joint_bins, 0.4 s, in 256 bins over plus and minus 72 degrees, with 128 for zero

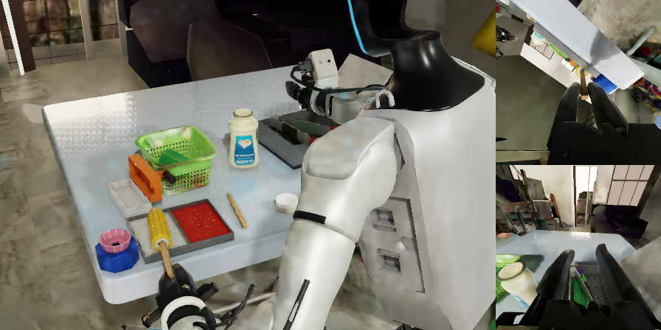R joints -38 -70 46 -2 72 -19 -48, 386 -291 150, 94 -35 -7, -35 -94 1, 41. L joints -3 46 -31 16 99 26 43, 258 174 25, 86 -52 -2, 41 70 -58, 9. Camera -261 594 571, 58 -66 -48, -75 -66 0

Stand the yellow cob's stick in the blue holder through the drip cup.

128 128 128 128 128 128 128 132 128 131 130 124 101 103 135 215
